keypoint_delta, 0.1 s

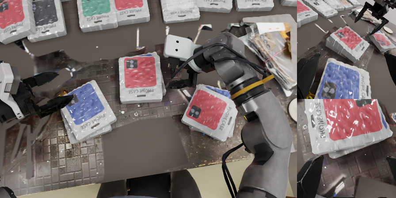R 59 594 266, -56 82 8, 15 1 99, 82. L -194 520 195, 82 25 51, 57 -35 -74, 82. Camera 674, 0 95 30, 100 0 0

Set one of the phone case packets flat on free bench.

R500500500500501500501501500 L531510533503514461523507477
